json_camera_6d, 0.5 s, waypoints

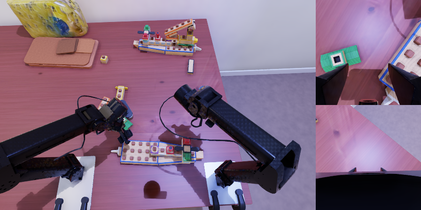R 191 31 771, 36 10 93, 70 63 -34, 49. L -139 98 812, 28 24 93, 55 76 -36, 62. Camera 851, 0 -47 -88
{"right": {"position": [0.191, 0.031, 0.771], "rotation": [0.617, -0.770, -0.162, 0.697, 0.630, -0.341], "gripper": 0.049}, "left": {"position": [-0.139, 0.098, 0.812], "rotation": [0.791, -0.607, -0.076, 0.546, 0.756, -0.361], "gripper": 0.062}}

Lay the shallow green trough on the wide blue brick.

{"right": {"position": [0.191, 0.031, 0.770], "rotation": [0.616, -0.771, -0.162, 0.697, 0.630, -0.342], "gripper": 0.049}, "left": {"position": [-0.184, 0.070, 0.842], "rotation": [0.598, -0.791, -0.129, 0.731, 0.604, -0.317], "gripper": 0.062}}
